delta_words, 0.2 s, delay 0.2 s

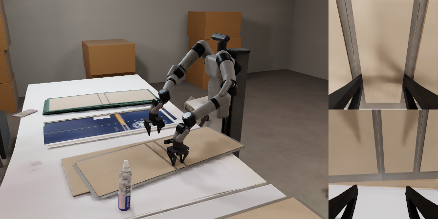R -64 754 1651, 0 100 0, -88 0 -47, 61. L 71 808 1386, -1 100 0, 84 1 53, 50. Camera 829, 0 34 94, 100 0 0

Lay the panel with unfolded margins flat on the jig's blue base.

R right 5 down 10 near 3 cw 1 open 1 L left 5 down 2 away 12 cw 4 close 14
